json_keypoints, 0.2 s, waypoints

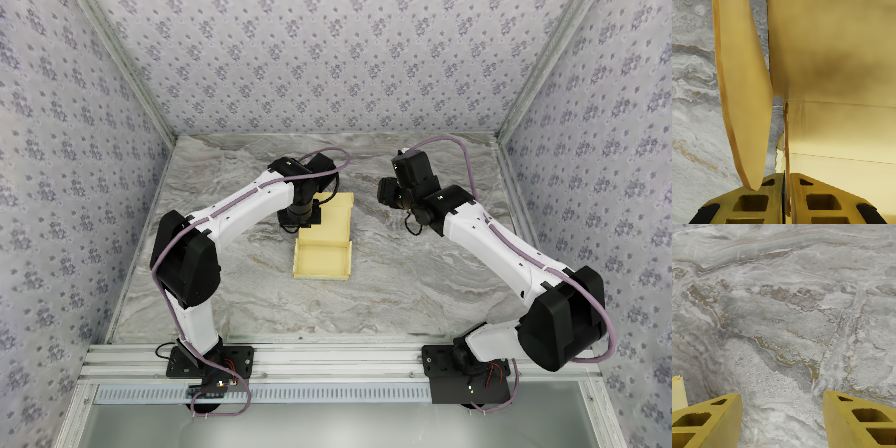R 368 -143 196, 70 14 -70, 0 -98 -19, 39. L 320 97 120, 21 12 -97, 5 -99 -11, 1. Camera -113 -3 855, 50 1 -86, 0 -100 -1
{"right": {"points": [283.7, -159.8, 280.5, 367.6, -114.3, 201.8, 367.7, -172.7, 190.7]}, "left": {"points": [295.3, 83.0, 236.8, 321.0, 86.5, 119.1, 319.9, 107.7, 121.5]}}

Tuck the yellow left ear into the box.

{"right": {"points": [282.8, -171.6, 293.7, 338.0, -106.7, 204.0, 343.5, -163.8, 186.2]}, "left": {"points": [270.5, 73.9, 248.2, 329.5, 73.1, 143.3, 327.2, 92.9, 143.7]}}
